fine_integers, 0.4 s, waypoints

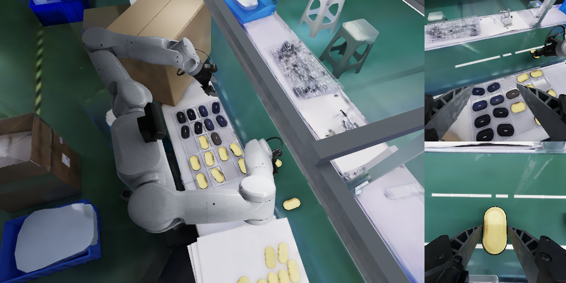R 539 -42 44, 51 0 -86, 0 -100 0, 45. L 355 305 279, 55 -15 -82, -25 -97 1, 83. Camera 96 -401 1087, 16 48 -86, 95 -32 0
53945,-4232,4373,-30281,-46,-8278,4534,35546,30510,27856,28999,-3628,9071,8258

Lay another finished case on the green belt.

53945,-4232,2373,-30318,-41,-8232,3420,35546,30510,27856,28999,-3628,9071,8260
